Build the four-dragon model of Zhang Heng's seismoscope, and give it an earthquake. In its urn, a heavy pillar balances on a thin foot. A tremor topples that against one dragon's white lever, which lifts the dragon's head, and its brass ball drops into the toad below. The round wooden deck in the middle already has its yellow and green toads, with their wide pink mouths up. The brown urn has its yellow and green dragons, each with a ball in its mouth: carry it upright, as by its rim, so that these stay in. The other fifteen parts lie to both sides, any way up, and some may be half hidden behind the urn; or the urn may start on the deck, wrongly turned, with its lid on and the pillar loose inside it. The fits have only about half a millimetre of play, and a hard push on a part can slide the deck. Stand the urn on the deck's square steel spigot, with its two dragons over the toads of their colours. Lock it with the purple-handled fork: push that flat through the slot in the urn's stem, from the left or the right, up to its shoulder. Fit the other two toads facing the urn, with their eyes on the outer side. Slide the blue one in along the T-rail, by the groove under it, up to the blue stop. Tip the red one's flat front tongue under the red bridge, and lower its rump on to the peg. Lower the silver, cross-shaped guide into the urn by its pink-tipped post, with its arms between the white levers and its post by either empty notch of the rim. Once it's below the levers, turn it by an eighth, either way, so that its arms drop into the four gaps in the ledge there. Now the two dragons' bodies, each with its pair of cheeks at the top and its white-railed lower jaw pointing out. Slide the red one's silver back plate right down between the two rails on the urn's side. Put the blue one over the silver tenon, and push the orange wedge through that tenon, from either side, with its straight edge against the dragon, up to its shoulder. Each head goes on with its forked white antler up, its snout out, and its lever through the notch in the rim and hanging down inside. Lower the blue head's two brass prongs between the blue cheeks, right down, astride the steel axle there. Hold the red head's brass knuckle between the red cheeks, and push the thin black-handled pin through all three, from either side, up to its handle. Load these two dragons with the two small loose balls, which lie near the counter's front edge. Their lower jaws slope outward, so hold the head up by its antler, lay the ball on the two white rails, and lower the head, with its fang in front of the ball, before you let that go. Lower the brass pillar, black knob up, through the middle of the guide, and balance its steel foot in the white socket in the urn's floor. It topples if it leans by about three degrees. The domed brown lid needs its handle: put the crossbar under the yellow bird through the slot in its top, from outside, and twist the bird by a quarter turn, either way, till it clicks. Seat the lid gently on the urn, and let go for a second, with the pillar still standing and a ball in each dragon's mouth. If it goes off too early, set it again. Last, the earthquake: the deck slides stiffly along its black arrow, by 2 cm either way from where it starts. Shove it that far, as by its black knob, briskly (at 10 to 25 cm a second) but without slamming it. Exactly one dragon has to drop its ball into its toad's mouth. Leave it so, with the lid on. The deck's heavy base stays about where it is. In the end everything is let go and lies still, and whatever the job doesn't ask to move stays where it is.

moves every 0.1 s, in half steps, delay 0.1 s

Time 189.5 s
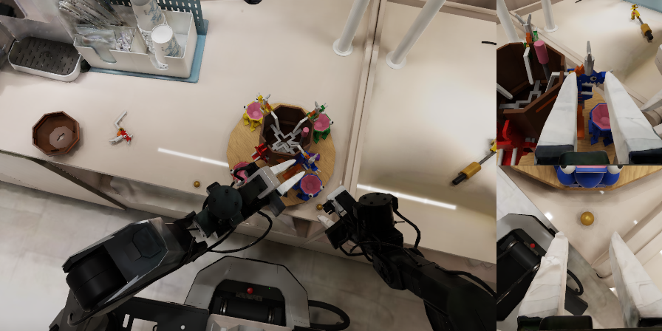C574 R544723283468583546581499559033 L523684300581518556557504418025

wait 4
R494518511
R488536525
R488542523
R489532520
R487522519
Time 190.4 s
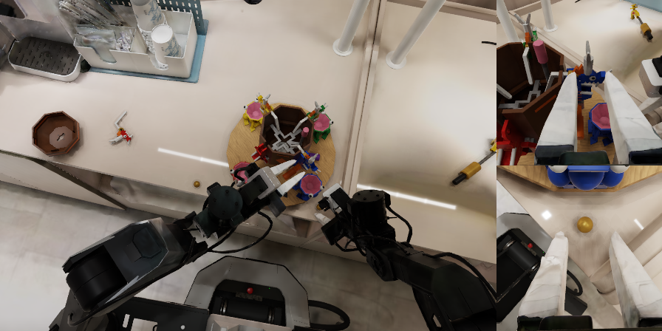C574 R544730287469584545581499559033 L523684300581518556557504418025

R485518519
R488512510
R489504504
R488498502
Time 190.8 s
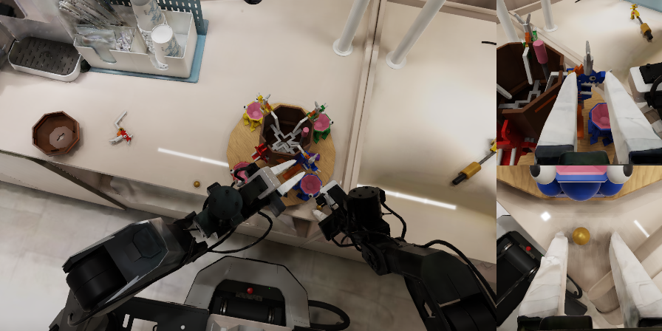C574 R543732289469583546581498558033 L523684300581518556557504418025

R490498502
R490498502
R490498502
R492498499
R496498499
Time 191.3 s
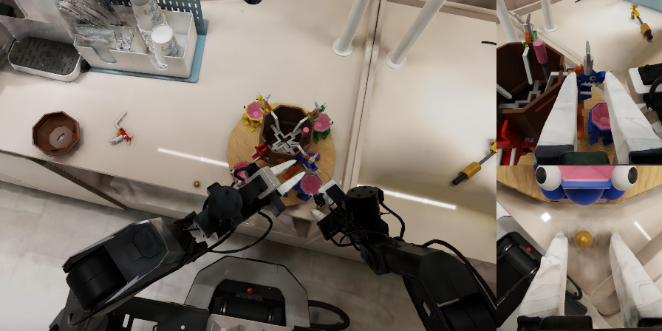C574 R542732289468583546581499559033 L523684300581518556557504418025

hold
hold
hold
R500500500500500500467
R500500500500500500467
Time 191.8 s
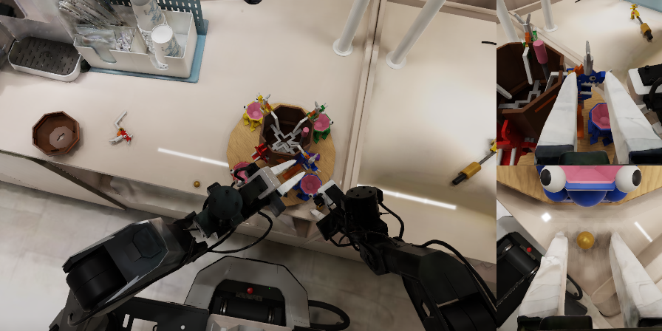C574 R542732289468583546581499559021 L523684300581518556557504418025

R500500500500500500480
R500500500500500500487
R500500500500500500487
R500500500500500500487
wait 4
R500480500
R500460500
